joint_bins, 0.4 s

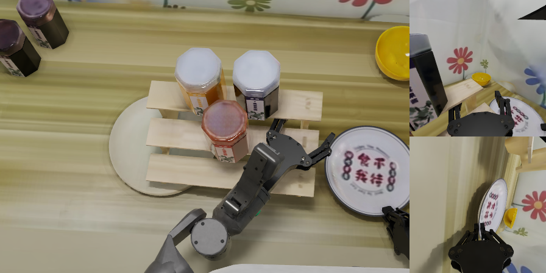R joints -48 17 11 -111 -77 -18 11, 278 -268 30, 75 24 -62, 59 19 79, 5. L joints 6 12 45 -90 -11 -17 4, 398 -100 155, 78 -62 5, -63 -77 11, 72. Camera 119 65 894, 32 2 -95, 5 -100 0

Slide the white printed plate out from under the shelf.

127 128 129 128 128 127 127 65 127 126 129 132 131 128 129 255
